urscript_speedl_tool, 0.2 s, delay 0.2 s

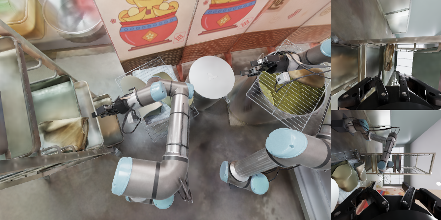R 395 584 324, -99 7 -14, -7 -100 -1, 85. L -263 669 122, -90 35 -27, -31 -94 -17, 49. Camera 1302, 6 97 22, 100 -6 0

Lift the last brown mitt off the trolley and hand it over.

speedl(in_tool([0.000, 0.000, 0.000, 0.00, 0.00, 0.00]), a=5) # right
rq_move(10) # right
speedl(in_tool([0.004, 0.033, 0.209, 0.00, 0.00, 0.00]), a=5) # left
rq_move(112) # left
